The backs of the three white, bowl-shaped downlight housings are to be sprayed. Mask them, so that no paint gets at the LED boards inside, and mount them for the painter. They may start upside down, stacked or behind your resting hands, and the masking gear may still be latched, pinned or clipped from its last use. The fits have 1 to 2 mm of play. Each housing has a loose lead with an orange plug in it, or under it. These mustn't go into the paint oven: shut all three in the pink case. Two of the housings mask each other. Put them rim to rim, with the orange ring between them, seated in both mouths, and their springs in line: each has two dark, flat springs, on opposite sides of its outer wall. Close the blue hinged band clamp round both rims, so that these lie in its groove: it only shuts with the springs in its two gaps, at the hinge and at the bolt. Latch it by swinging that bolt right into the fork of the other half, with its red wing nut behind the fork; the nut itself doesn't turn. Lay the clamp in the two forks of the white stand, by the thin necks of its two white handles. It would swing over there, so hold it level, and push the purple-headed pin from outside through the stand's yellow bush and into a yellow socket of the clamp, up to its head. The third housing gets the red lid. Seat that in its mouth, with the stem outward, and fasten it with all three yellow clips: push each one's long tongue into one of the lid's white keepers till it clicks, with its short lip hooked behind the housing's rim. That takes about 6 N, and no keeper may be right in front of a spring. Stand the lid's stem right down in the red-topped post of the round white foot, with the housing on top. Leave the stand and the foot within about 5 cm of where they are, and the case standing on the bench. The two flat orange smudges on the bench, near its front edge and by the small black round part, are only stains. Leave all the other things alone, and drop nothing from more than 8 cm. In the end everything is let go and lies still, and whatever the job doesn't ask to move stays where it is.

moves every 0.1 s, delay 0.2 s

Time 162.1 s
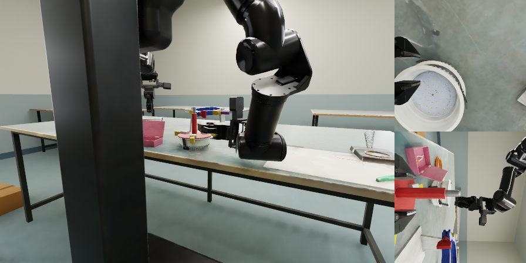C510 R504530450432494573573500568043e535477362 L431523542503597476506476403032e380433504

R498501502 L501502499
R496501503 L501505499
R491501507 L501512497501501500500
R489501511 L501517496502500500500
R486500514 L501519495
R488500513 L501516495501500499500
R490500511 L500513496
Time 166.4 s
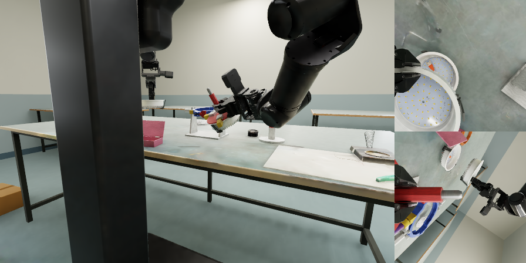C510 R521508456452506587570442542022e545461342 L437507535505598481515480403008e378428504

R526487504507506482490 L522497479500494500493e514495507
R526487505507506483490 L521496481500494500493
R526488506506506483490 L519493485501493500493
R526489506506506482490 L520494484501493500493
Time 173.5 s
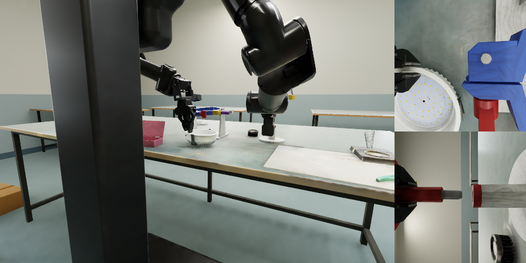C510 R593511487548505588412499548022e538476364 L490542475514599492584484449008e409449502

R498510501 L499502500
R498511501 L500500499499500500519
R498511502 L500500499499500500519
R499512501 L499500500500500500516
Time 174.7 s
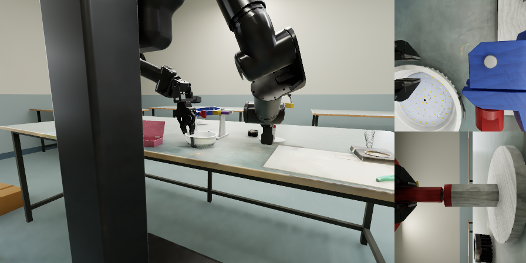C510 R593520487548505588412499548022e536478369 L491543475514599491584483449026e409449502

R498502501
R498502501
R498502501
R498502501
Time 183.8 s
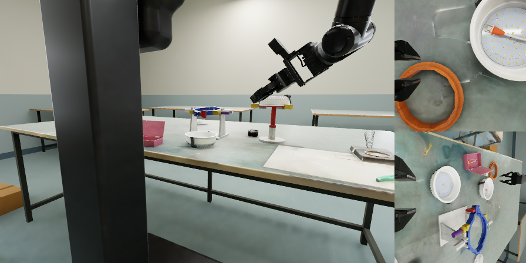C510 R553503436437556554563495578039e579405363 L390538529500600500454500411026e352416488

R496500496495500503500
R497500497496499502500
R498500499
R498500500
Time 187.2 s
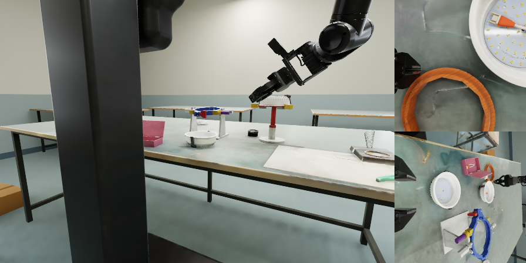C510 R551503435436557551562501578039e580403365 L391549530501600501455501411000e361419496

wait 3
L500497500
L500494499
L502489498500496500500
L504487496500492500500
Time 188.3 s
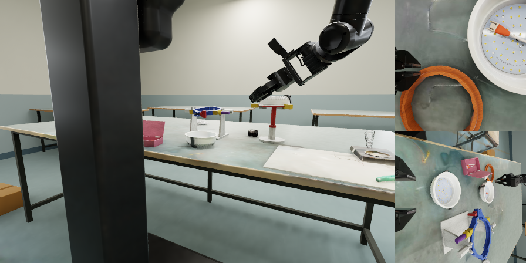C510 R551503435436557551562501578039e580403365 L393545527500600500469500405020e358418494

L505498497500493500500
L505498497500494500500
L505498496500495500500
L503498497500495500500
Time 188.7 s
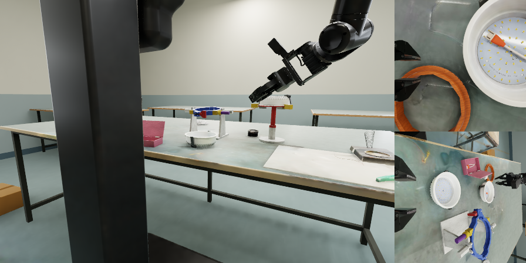C510 R551503435436557551562501578039e580403365 L395544525500600500480500402026e358418494

L503499497500495500500
L503499498500495500500
L502499498
hold
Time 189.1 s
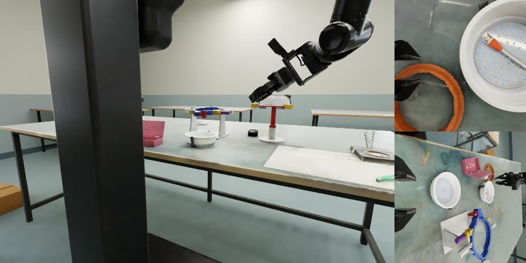C510 R551503435436557551562501578039e580403365 L395543523500600500487500401026e358418494

hold
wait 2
L500503501
L500506501
L500508500
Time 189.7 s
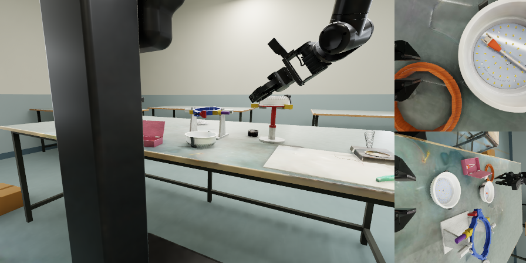C510 R551503435436557551562501578039e580403365 L396544523500600500487500401026e359418494

L500508499
L500508499
L500507500500501499500
L500506500
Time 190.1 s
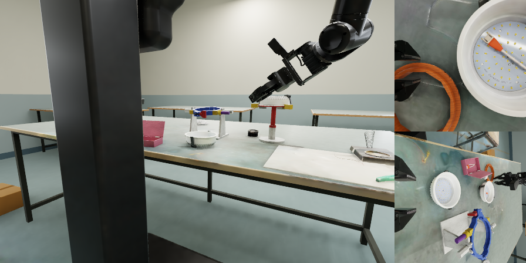C510 R551503435436557551562501578039e580403365 L396547523500600500487500401026e360419495

L498504500
L499504500
L500505500
L500505500
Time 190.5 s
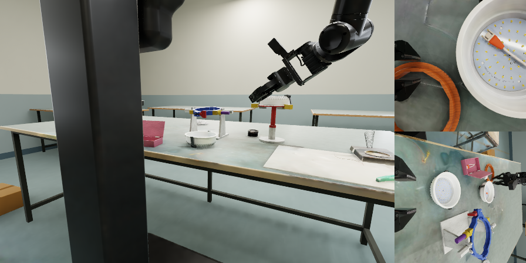C510 R551503435436557551562501578039e580403365 L396548523501600500486500401026e361420496

L500502500500500500474
L500501500500500500474
L500500500500500500485
L500500500500500500494
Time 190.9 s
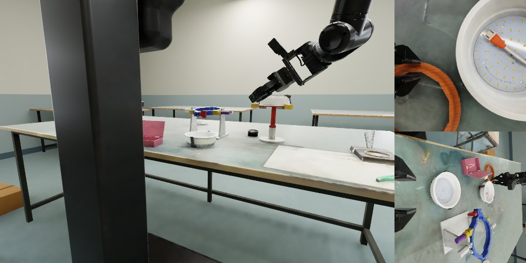C510 R551503435436557551562501578039e580403365 L396549523501600500486500401007e361420496

L500500500500500500494
L500500500500500500494
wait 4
L500493500
L500486500
L501469501
L501455501
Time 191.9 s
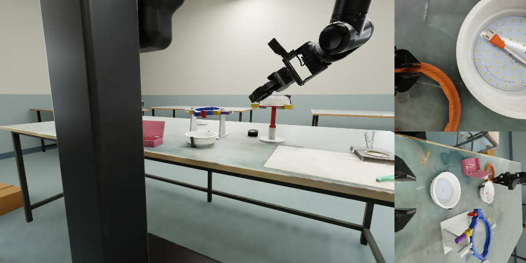C510 R551503435436557551562501578039e580403365 L395547523501600500486500401007e359419494

L505447502
L506445502
L516452497501496498494
L525461492501492498494
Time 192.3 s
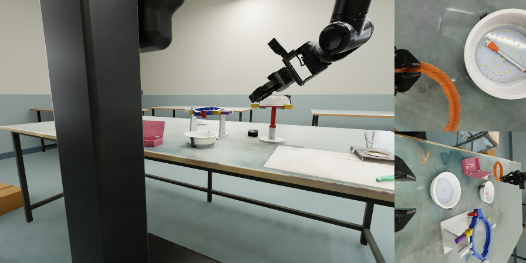C510 R551503435436557551562501578039e580403365 L395526522499600500488499401007e350416486

L533475489501491499494
L534486489501490499494
L533490489501491500494
L531493488501491501494
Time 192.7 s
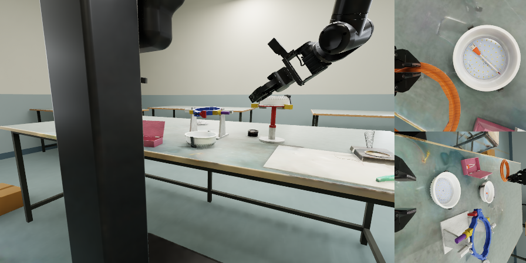C510 R551503435436557551562501578039e580403365 L406517517501600500501500400007e351414486

L532495487501490501494
L533496487500490500494
L519498493500495500494
L519499493500494500494
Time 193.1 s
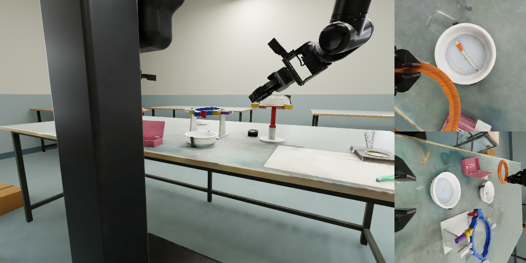C510 R551503435436557551562501578039e580403365 L420515510501600500517500401007e361410497

L526499487500490500494
L533498486500489500494
L519499492500494500494
L519500492500494500494
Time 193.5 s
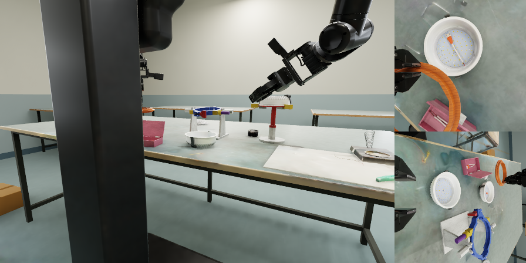C510 R551503435436557551562501578039e580403365 L430514505501600500529500404007e369410502

L527500487500490500494
L533500484500490500494
L519501491500494500494
L519501490500494500494
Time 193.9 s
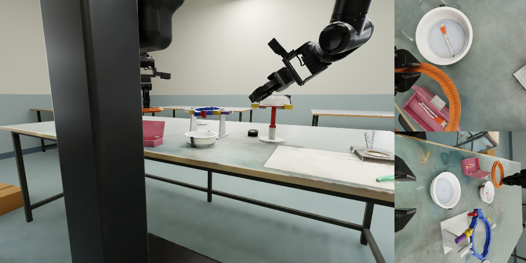C510 R551503435436557551562501578039e580403365 L439513501501600501540500408007e375411505

L527501487500490500494
L533501483500490500494
L519501489499494500494e518499506
L520502488499494500494e518500506
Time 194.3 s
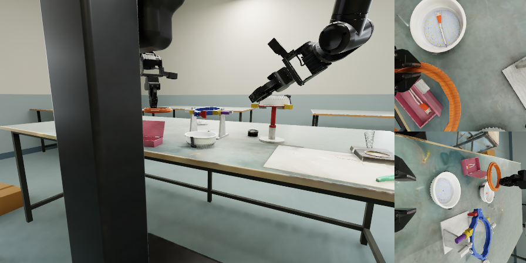C510 R551503435436557551562501578039e580403365 L450514495500600501552501415007e384412508

L527502487500490500494
L533502483500490500494
L519501488500494500494
L520502488500494499494
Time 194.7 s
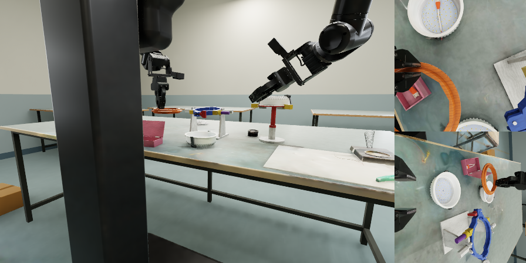C510 R551503435436557551562501578039e580403365 L460514490500600501562501422007e392414511

L527503486499491500494
L534504481499490500494
L521503489500494500494
L520503488500494499494
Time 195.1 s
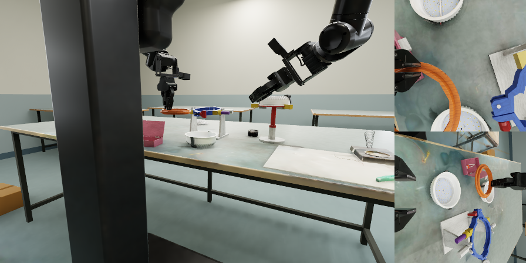C510 R551503435436557551562501578039e580403365 L469515486500600501571501429007e399417512

L527504487500490500494
L533505481499489500494
L520504489499494499494
L519506489500494499494
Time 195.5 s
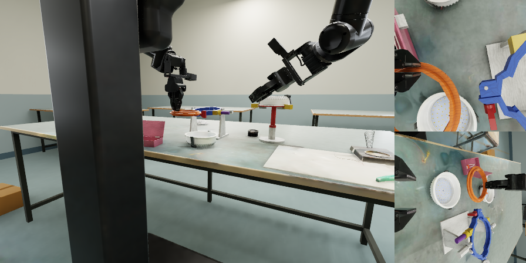C510 R551503435436557551562501578039e580403365 L479516480500600501579500439007e409422511

L526510488500490500494
L528510483499491500494
L518515489499494500494
L510518494
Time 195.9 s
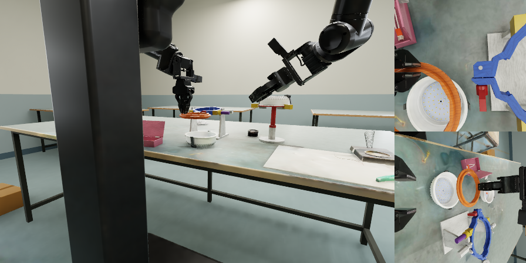C510 R551503435436557551562501578039e580403365 L488520475500600501586500449007e417427510

L506518497500498500494
L504515498
L503512497
L503508498
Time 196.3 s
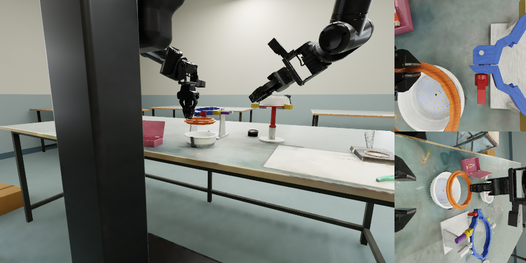C510 R551503435436557551562501578039e580403365 L491526474500600501587500451007e422431508

L502507499
L501507500
L500507500
L501506500
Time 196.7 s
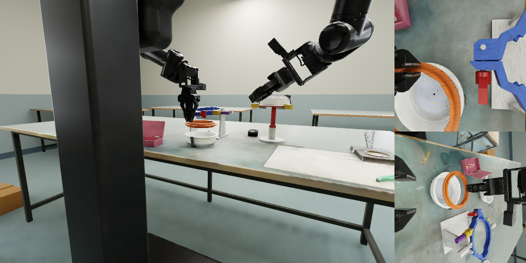C510 R551503435436557551562501578039e580403365 L491529474500600501587500451007e423433507

L501506499
L501506499
L500505499
L500503500
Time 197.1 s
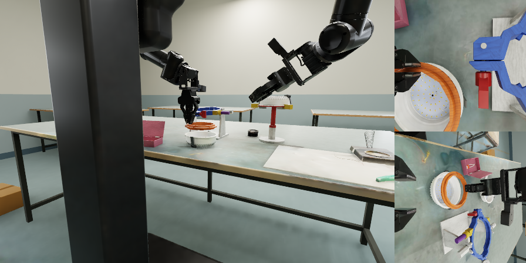C510 R551503435436557551562501578039e580403365 L491530474500600501587500451007e423433507

hold
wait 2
L502504499499499498494
L502507498498499496494
L501511498497499494494
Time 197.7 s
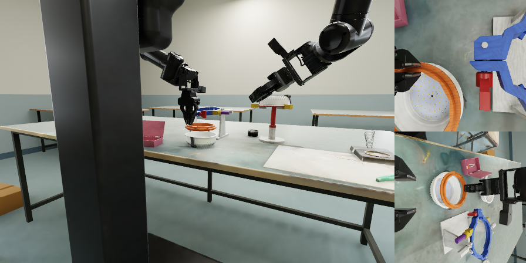C510 R551503435436557551562501578039e580403365 L492531473501600500587499451007e423434507

L500514498496500494494
L499510499498500497494
L499508501499499498494
L500508500
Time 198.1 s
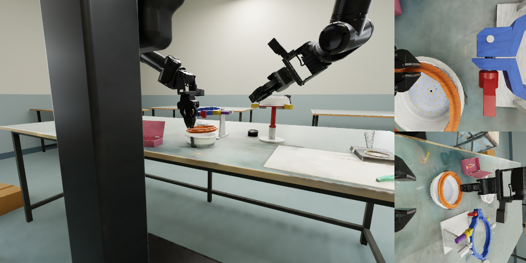C510 R551503435436557551562501578039e580403365 L492536472509600496587490451007e420437507

L498508501
L498505501
L498503501
L497502501
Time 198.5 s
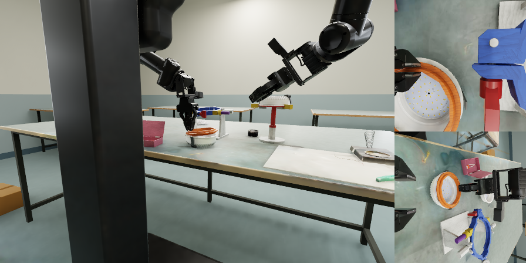C510 R551503435436557551562501578039e580403365 L492538473510599496587489452007e420438506

L496501503501500501494
L497501502502500504494
L498501501503500506494
L502501500503500505494
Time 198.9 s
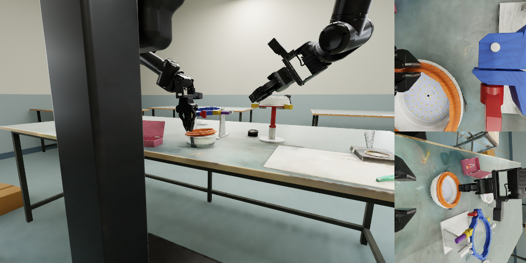C510 R551503435436557551562501578039e580403365 L491539473506600497587493452007e421438506

L502502500503500505494
L503502499502500503494
L503501499
L503501499
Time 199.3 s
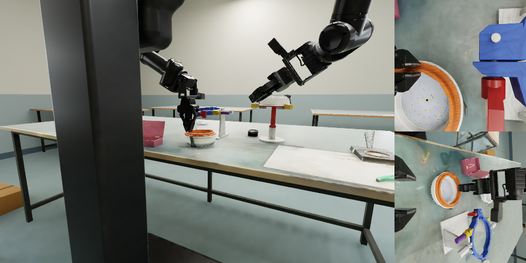C510 R551503435436557551562501578039e580403365 L491539473500600501587500451007e424438505

L503501499
L503501499
L503501499
L504501499
L504501499
L503500499
L502500498
